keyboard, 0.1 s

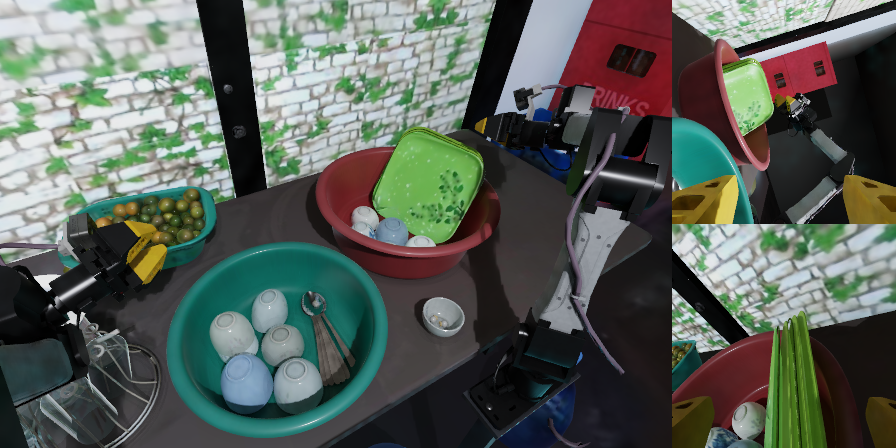R 358 405 789, -79 19 58, 58 51 64, 77. L -282 388 390, 66 -9 74, 14 -96 -24, 53. Camera 651, 0 67 74, 100 0 0

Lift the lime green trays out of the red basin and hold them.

-
